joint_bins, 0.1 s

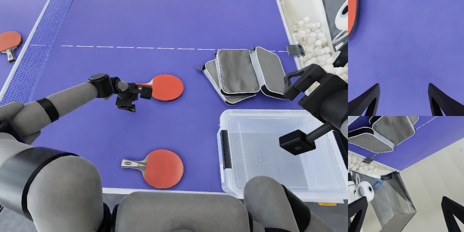R joints 43 69 127 -142 30 -39 -89, 273 -251 452, 79 0 -62, 31 87 40, 89. L joints -47 59 -63 -105 -2 26 -59, 424 206 71, -1 -19 -98, -100 5 0, 58. Camera 49 12 775, 42 2 -91, 4 -100 0

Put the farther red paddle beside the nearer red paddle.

128 128 128 128 128 128 128 253 126 118 131 139 122 129 122 165
